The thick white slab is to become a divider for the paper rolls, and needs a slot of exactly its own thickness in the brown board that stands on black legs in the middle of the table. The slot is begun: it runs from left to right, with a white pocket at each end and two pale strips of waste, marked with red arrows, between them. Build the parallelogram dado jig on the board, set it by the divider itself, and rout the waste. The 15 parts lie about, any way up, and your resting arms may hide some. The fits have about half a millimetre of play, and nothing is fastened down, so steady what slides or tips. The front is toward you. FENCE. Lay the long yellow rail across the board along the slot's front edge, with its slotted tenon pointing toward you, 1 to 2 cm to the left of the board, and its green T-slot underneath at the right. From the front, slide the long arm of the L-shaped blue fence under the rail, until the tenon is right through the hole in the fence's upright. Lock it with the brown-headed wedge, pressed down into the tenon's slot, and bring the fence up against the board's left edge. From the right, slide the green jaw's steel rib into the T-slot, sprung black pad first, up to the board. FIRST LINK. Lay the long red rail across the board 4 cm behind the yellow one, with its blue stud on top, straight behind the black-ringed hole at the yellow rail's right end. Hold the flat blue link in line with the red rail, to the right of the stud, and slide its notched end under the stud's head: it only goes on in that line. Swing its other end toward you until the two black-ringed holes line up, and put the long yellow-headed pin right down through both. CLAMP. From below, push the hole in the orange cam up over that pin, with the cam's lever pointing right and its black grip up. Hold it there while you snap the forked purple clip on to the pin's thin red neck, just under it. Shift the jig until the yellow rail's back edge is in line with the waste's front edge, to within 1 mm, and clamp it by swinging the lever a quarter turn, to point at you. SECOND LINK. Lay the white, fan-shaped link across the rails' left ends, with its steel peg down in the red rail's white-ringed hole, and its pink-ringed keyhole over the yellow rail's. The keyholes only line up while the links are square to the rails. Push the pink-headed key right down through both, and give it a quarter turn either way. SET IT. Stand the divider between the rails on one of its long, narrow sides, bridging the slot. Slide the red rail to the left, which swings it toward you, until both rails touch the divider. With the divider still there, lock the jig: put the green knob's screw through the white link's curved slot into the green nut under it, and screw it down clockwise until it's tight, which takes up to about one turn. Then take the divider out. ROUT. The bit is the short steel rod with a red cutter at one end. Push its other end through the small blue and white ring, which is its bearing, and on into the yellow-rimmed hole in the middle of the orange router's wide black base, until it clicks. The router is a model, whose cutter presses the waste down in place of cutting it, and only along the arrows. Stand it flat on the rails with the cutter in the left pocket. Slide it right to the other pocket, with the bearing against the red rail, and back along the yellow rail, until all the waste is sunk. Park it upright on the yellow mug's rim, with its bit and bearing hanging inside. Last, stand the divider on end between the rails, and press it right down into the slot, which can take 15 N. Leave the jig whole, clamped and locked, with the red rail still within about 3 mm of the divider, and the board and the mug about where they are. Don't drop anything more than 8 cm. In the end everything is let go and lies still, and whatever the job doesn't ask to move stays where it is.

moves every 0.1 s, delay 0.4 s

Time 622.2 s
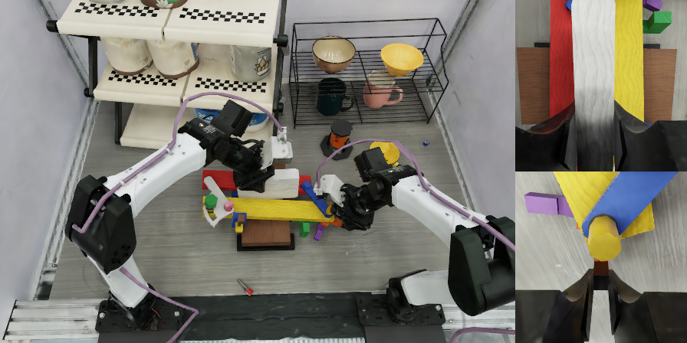C558 R554728348459590513530500595014 L504701363567574502504498400028

R492498502501500503490 L495500499
R492498502501500503490 L495500499
R492498502501500503490 L495500500
R492498502501500503490 L495500500
